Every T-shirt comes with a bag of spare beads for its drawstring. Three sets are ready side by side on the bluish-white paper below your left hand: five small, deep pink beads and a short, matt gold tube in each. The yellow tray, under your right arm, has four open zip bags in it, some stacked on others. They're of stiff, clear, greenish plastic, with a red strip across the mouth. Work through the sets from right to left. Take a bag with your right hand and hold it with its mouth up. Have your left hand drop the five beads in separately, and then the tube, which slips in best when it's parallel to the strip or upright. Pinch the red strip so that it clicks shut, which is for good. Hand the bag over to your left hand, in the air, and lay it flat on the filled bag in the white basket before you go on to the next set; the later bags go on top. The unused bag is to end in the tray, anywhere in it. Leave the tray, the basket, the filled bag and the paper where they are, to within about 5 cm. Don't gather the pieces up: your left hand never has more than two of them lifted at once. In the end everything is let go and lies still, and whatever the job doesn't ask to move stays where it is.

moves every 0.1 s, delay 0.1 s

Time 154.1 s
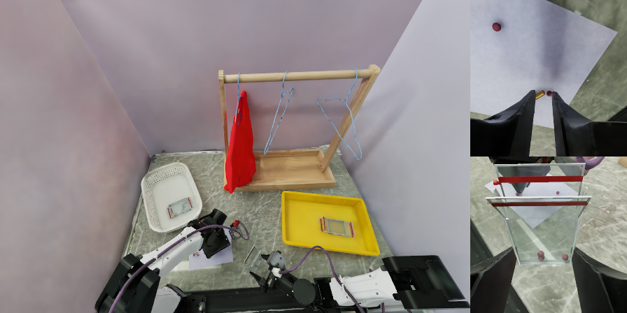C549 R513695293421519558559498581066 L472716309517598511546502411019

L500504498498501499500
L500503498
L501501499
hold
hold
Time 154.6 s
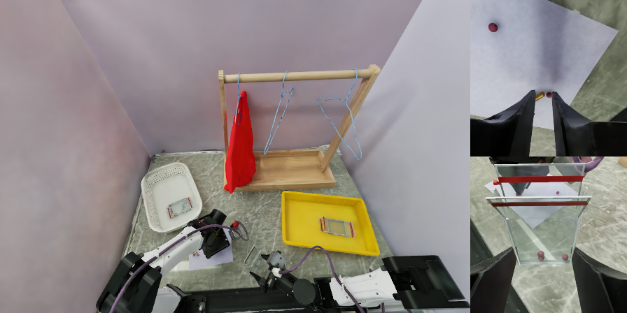C549 R513695293421519558559498581066 L471717309518598509545500410019

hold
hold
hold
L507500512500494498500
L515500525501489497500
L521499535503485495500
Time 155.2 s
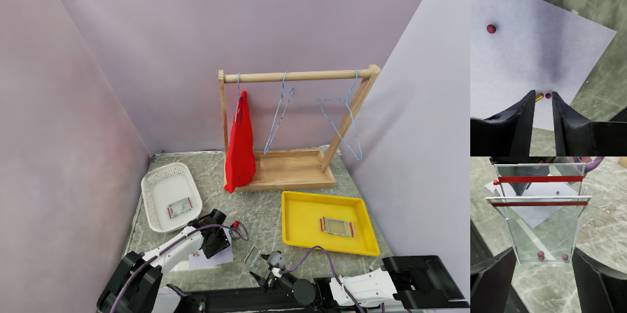C549 R513695293421519558559498581066 L472718309518598508545499411019

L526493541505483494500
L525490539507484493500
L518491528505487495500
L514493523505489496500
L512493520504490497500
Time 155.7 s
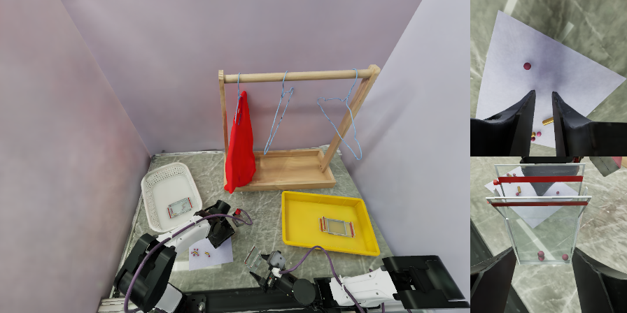C549 R513695293421519558559498581066 L478718319520597512558498418019

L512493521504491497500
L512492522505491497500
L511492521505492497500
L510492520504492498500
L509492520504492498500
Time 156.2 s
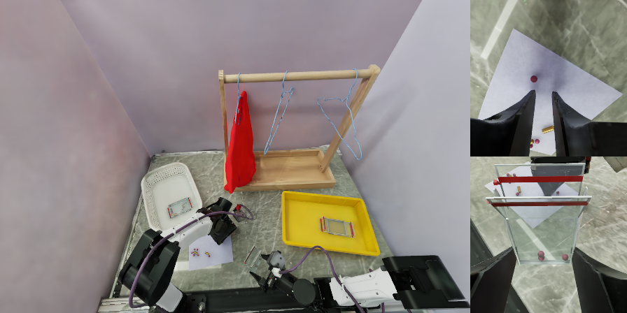C549 R513695293421519558559498581066 L480718322522597515563498423019

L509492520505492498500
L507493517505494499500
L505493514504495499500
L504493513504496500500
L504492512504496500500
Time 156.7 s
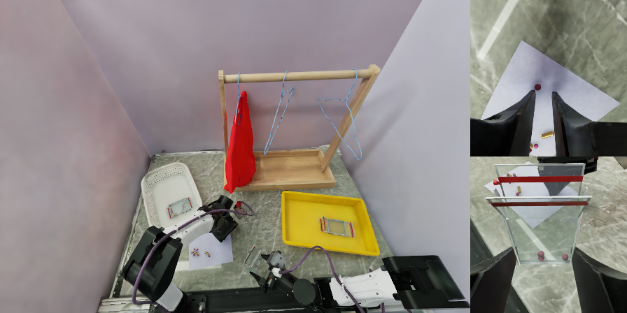C549 R513695293421519558559498581066 L482718325522596516566497425019

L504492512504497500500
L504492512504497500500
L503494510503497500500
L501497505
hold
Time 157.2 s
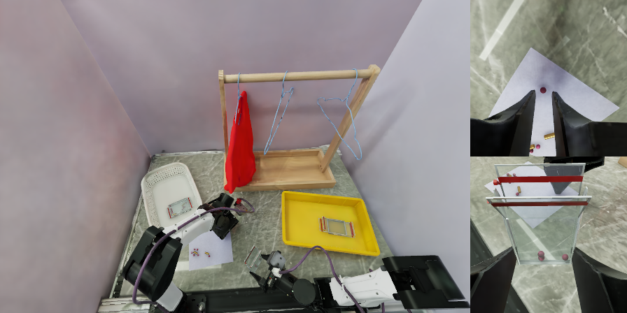C549 R513695293421519558559498581066 L482717328522596519568499427019

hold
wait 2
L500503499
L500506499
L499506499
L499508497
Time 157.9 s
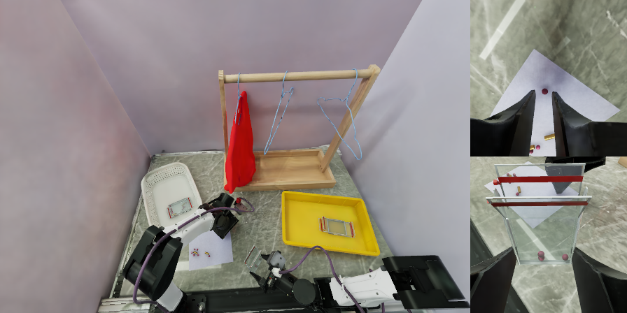C549 R513695293421519558559498581066 L482717328521596520569500428019

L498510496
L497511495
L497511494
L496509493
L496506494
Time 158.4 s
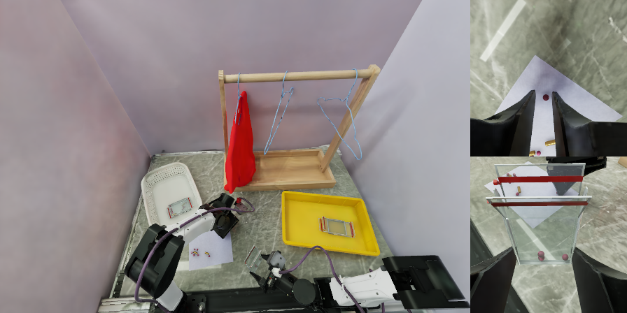C549 R513695293421519558559498581066 L483718329522595521569500428019

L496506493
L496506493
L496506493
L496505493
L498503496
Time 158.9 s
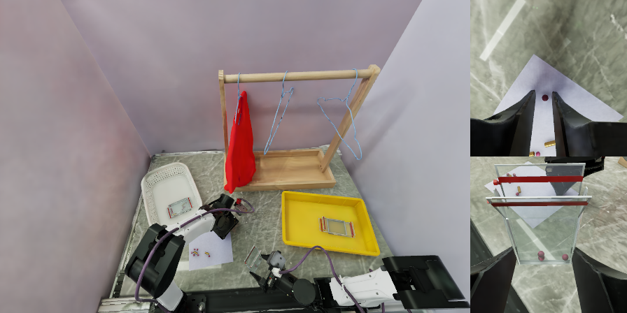C549 R513695293421519558559498581066 L482719328522595521569500428019

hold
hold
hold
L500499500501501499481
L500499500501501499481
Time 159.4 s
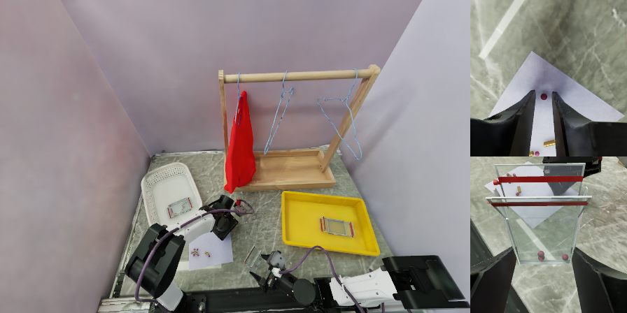C549 R513695293421519558559498581066 L482720328522596520569499428015

L499499500501501500489
L498499501501500501495
L498499501501500501495
L498499501501500501495
L498480490502499499495
L497461480502499498495
L498445467503497497495
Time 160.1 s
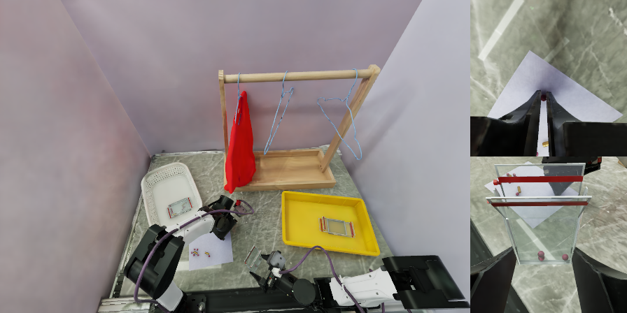C549 R513695293421519558559498581066 L482719327522595521569500428006

L502438459503496496495
L502443450501495496495
L499449445498493497495
L496452445497492498495
L496450447497491498495
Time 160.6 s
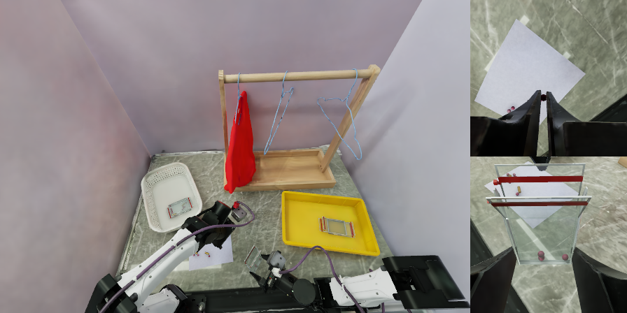C549 R513695293421519558559498581066 L483695314529590532570503428006

L499445451498490497495
L501442453500490497495
L510445456501489496495
L517449460501487497495
L526466476501486497495
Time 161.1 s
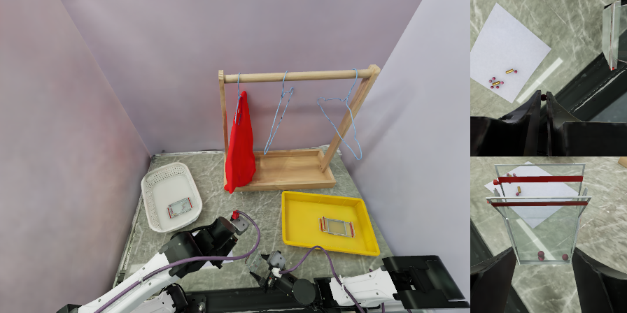C549 R513695293421519558559498581066 L488675296535587536571501430006

L533481493501485498495
L534494505502485499495
L525496507502489499495
L527493507503492496495
L527490507503493493495
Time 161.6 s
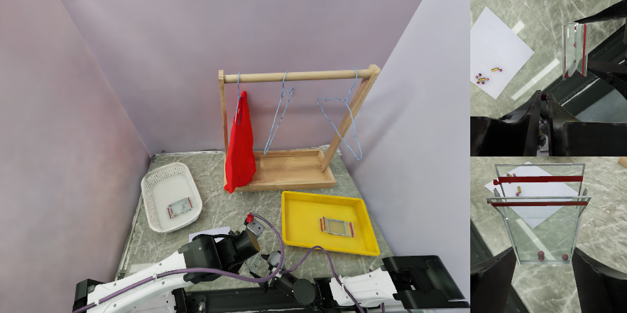C549 R513695293421519558559498581066 L498671292530587540577503437006

L530491508504494493495
L530493507503495494495
L527493506503496494495
L522490505503497494495
L519490504503497494495
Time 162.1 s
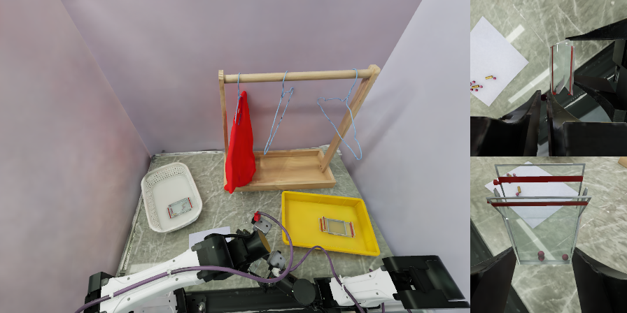C549 R513695293421519558559498581066 L505672294529585543580503440006

L518491504502497494495
L519493504502497495495
L520494504502497495495
L520494503502497495495
L518492503502497495495
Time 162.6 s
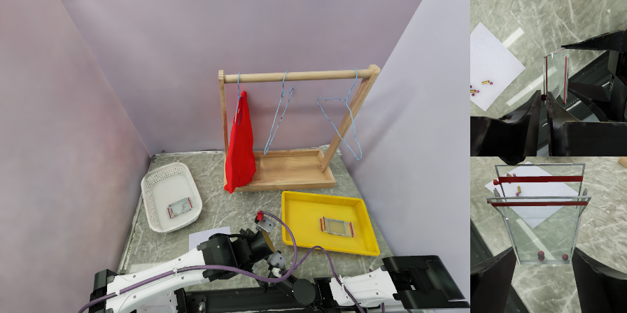C549 R513695293421519558559498581066 L507673295530584544580503441006

L515491502502498495495
L513490502502498495495
L511490502502498496495
L511490501501498496495
L510490501501498496495
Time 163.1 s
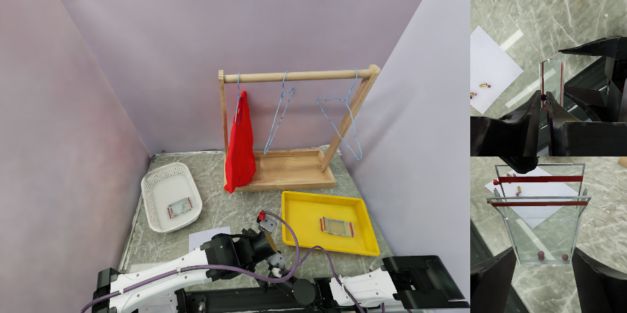C549 R513695293421519558559498581066 L509673296531584545581502441006

L509492501501498497495
L505496500
L502499500
hold
hold
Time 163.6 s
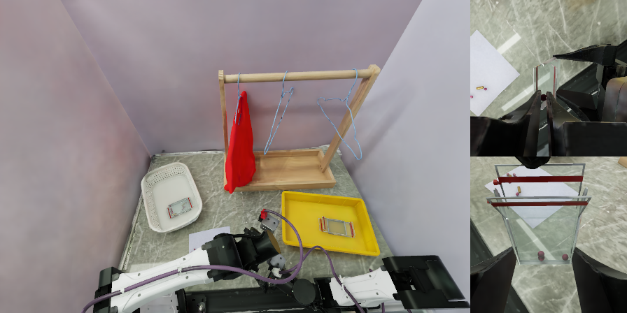C549 R513695293421519558559498581066 L512671296532582547582501443006

hold
hold
L500494500500501500514
L499489500500501500514
L484490504498496501513
L467495507496492504500
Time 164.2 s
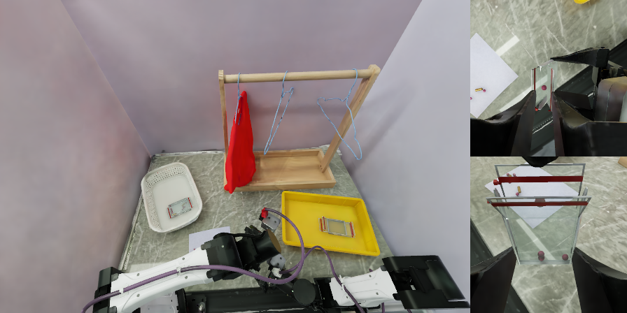C549 R513695293421519558559498581066 L513668296534581548582499443018

L451501510494488507500
L455501507494489505500
L453503504493489505500
L451507502491489505500
L445512504489486507500
